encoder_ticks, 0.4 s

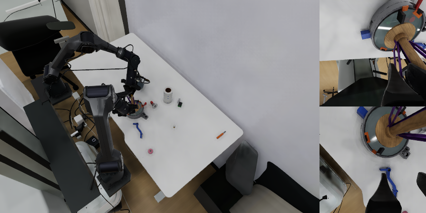R joints 56 119 -52 -50 22 46, 242 -41 110, 33 1 -94, 80 -54 27, 50. L joints -23 138 -92 -27 69 -19, 304 56 123, -44 -30 -85, 22 -95 22, 22. Camera -2 -611 1095, 34 43 -84, 78 -62 0
2683,3403,1459,1484,2303,2568,50,1788,3617,999,1736,2833,1829,22

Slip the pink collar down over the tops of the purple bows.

2468,3388,1635,1777,2113,2301,51,1754,3545,901,1747,2881,1814,78
